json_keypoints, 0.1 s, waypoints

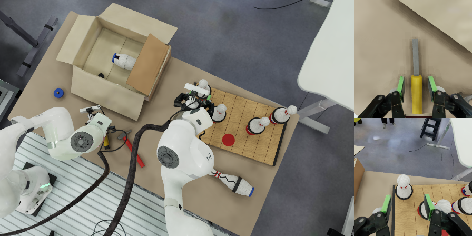R 632 -140 258, 76 3 -65, 10 -99 7, 57. L 359 189 18, 18 16 -97, 64 -77 0, 43. Camera 372 -188 1262, 15 9 -99, 44 -90 -1
{"right": {"points": [540.8, -143.4, 336.4, 627.9, -102.1, 255.2, 635.3, -178.4, 260.7]}, "left": {"points": [337.2, 169.9, 134.4, 379.1, 164.6, 17.8, 339.3, 212.8, 18.1]}}

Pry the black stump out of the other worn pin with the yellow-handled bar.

{"right": {"points": [539.7, -123.2, 289.0, 630.5, -89.2, 208.8, 632.9, -164.4, 215.1]}, "left": {"points": [337.5, 171.4, 133.1, 365.8, 182.5, 16.6, 352.7, 198.1, 16.7]}}
